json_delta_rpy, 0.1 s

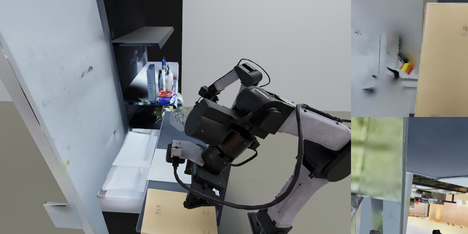R 248 -360 84, 69 50 -52, -63 77 -10, 28. L 274 355 308, 49 0 -87, 1 -100 1, 94. Camera 284 662 680, 6 -86 -51, -100 -7 0

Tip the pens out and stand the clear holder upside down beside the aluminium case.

{"right": {"grip": 0.00}}
